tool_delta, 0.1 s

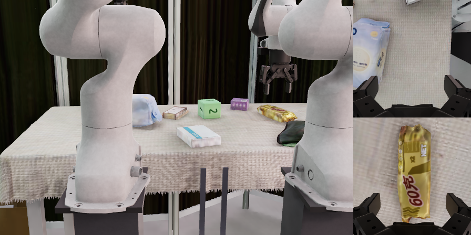R 371 272 1375, 1 100 0, 94 0 35, 85. L -158 68 1150, 2 100 1, 3 1 -100, 85. Camera 375, 0 26 97, 100 0 0

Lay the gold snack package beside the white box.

R505504500500500498499
